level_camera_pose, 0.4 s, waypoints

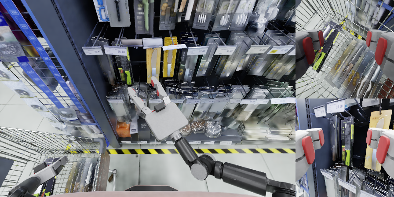R -38 469 470, -50 -19 85, 86 -1 51, 106. L -515 784 197, -38 83 41, 82 9 56, 106. Base. Camera 1461, -2 77 64, 100 2 0
R490617368450481585586499551106 L371696299462583541582509556106 B500500500

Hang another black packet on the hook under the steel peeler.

L350710297483593531593505537106
